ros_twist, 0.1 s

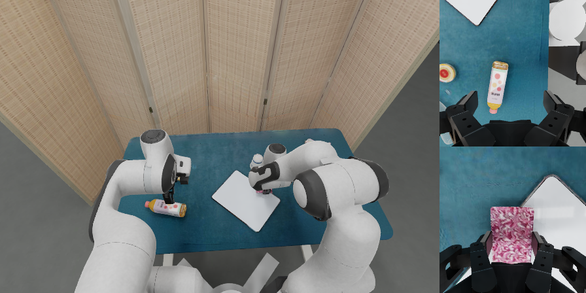R 474 -173 44, -1 1 -100, -100 4 1, 50. L 327 246 306, 0 -1 -100, -100 2 0, 85. Camera -97 76 1112, 62 -2 -78, -3 -100 0

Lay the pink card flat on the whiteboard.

right_twist: {linear: {x: -0.082, y: 0.086, z: -0.004}, angular: {x: 0.00, y: 0.00, z: 0.00}}
right_gripper: {position: 0.010}
left_twist: {linear: {x: 0.000, y: 0.000, z: 0.000}, angular: {x: 0.00, y: 0.00, z: 0.00}}
left_gripper: {position: 0.085}
